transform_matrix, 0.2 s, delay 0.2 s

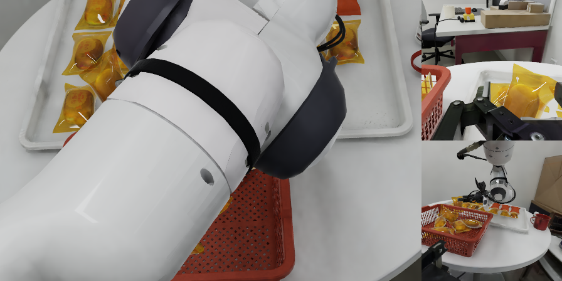R 632 179 110, -26 95 -19, 96 27 2, 79. Camera -97 -209 855, 61 21 -76, 19 -97 -12
matrix: -0.069 0.962 -0.262 0.632 0.175 0.271 0.947 0.179 0.982 0.019 -0.187 0.110; gripper: 0.079

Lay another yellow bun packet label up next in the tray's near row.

matrix: -0.060 0.965 -0.254 0.625 0.243 0.261 0.934 0.157 0.968 -0.005 -0.251 0.097; gripper: 0.072
